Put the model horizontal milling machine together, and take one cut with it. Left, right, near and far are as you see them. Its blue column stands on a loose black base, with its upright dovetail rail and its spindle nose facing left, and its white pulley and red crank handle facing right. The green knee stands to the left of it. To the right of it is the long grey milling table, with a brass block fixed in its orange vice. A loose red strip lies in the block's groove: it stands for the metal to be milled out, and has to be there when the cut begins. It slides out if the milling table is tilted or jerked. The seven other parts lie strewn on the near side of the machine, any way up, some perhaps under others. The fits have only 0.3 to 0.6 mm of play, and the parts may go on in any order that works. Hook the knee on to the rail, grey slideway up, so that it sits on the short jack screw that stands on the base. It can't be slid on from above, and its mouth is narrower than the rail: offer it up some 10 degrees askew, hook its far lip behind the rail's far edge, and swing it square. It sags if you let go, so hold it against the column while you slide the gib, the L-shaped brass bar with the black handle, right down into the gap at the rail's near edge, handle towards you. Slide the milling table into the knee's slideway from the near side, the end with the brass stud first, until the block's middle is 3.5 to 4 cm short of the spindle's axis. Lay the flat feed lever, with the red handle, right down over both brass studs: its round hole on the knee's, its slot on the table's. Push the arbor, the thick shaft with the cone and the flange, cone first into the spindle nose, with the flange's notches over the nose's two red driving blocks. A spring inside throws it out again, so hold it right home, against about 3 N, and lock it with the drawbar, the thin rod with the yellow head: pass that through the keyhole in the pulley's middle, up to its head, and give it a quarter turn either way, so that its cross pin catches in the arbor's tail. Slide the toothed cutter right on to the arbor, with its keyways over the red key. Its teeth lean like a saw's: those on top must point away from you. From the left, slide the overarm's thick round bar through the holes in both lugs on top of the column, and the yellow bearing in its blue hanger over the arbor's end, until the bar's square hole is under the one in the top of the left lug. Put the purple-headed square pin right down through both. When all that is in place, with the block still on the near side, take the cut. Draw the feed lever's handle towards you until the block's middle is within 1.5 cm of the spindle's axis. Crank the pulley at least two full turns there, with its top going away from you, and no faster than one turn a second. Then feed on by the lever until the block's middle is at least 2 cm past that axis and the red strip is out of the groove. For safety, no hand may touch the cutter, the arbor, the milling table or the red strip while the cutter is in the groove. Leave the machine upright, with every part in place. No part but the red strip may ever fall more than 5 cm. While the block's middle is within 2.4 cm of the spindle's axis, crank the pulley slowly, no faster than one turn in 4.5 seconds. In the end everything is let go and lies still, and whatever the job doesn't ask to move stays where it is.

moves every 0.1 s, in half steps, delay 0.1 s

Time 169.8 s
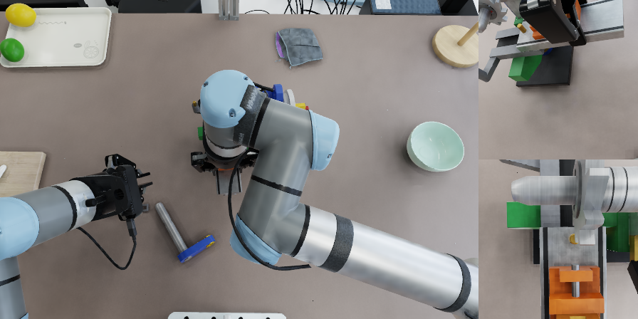C570 R496665304500600502599499511057 L453661297535582545521540411018

R498500506
R498500506
R498500508
R498500508
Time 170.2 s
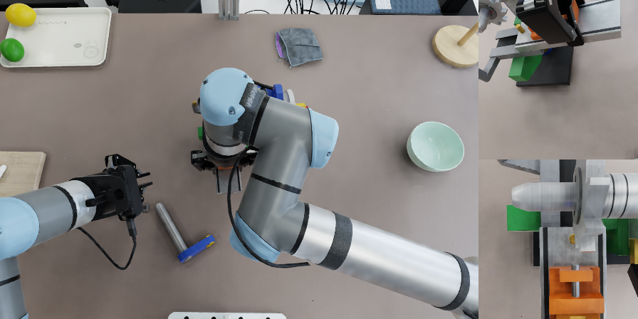C570 R496665304500600501599499511057 L453661297535582545521540411018

R498500508
R500500506
hold
hold
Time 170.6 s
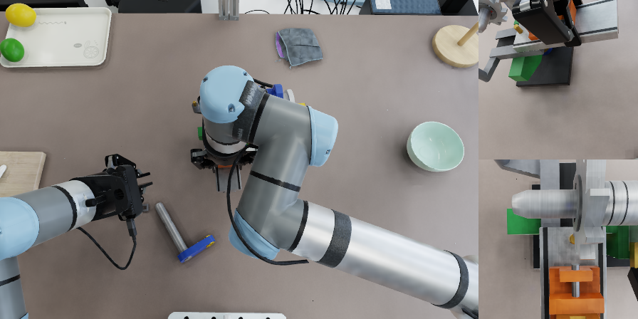C570 R495665305500600501599499511057 L453661297535582545521540411018

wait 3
R498500504
R498500506
R499500510
R499500510
R499500510
R499500510
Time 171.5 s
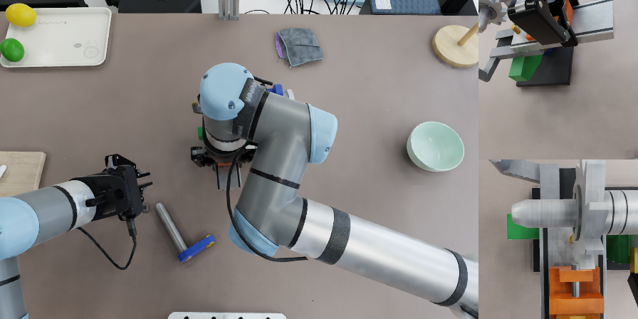C570 R495665307500600502599499511057 L453661297535582545521540411018

R499500510
R499500510
R498500508
R498500508
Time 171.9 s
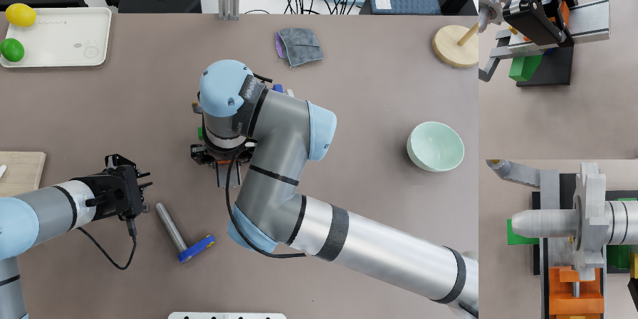C570 R495665308500600502599500511057 L453661297535582545521540411018

R498500508
R498500508
R498500508
R498500508
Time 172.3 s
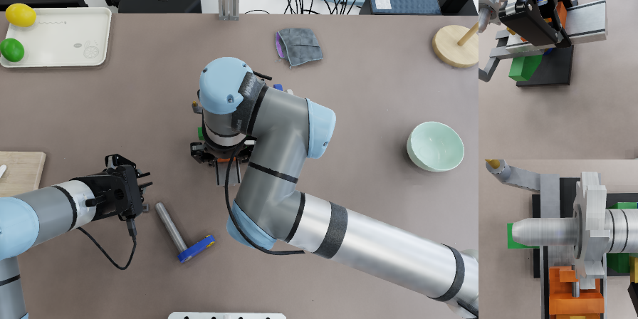C570 R495665309500600502599499511057 L453661297535582545521540411018

R498500508
R498500508
R498500506
R500500504
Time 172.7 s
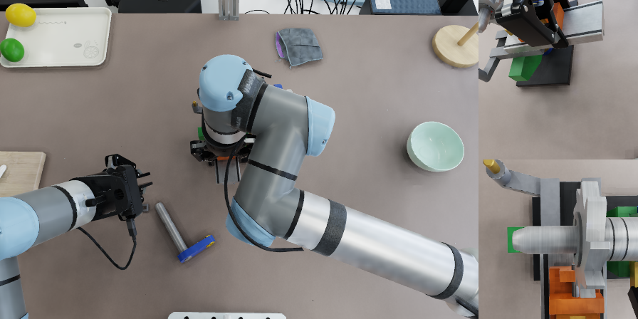C570 R495665310500600502599499511057 L453661297535582545521540411018

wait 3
R498500506
R499500510
R499500512
R499500514
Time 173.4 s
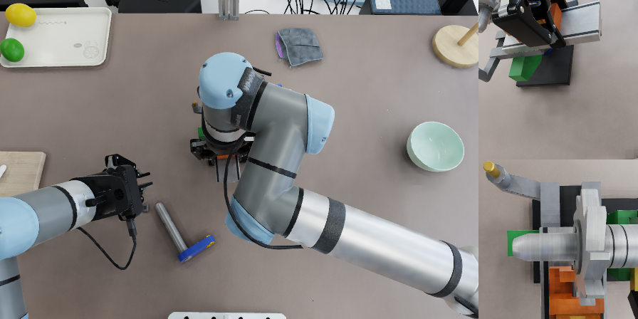C570 R495664311500600502599499511057 L453661297535582545521540411018

R499500514
R499500514
R499500512
R499500512
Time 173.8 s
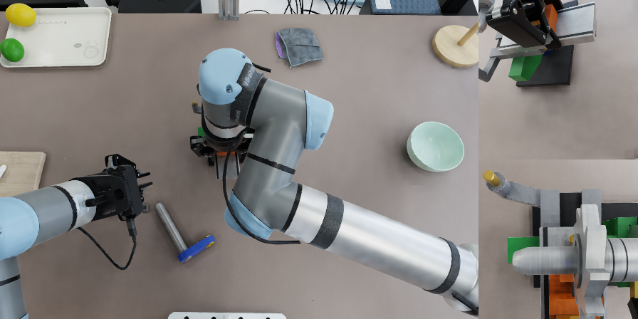C570 R495664312500600502599500511057 L453661297535582545521540411018

R499500512
R499500510
R499500510
R498500508
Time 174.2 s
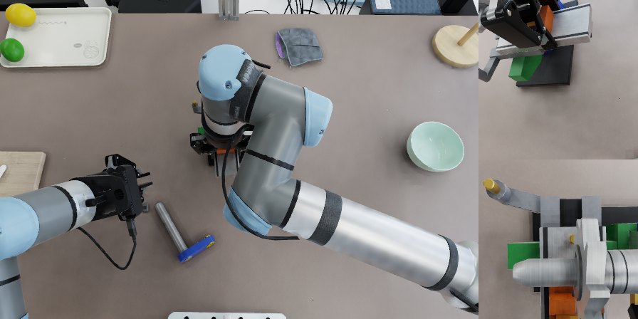C570 R495664314500600502599500511057 L453661297535582545521540411018

R498500508
R498500506
R498500506
R500500506
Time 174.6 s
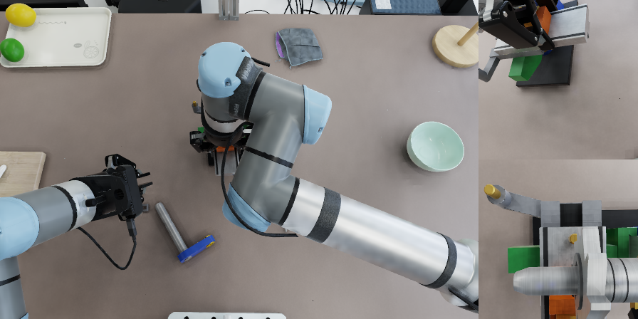C570 R494664315500600502599499511057 L453661297535582545521540411018

R500500506
R500500508
R498500508
R498500508
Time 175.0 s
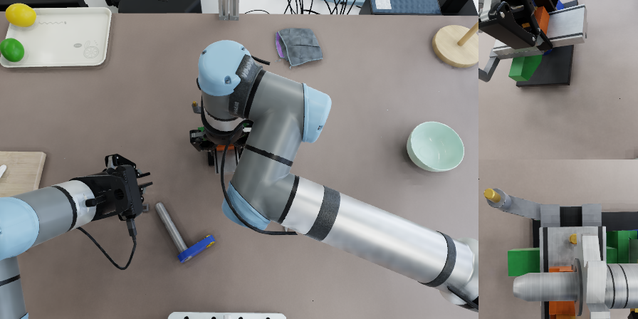C570 R494664316500600502599500511057 L453660297536582545521540411018

R498500506
R500500504
R500500504
R500502502
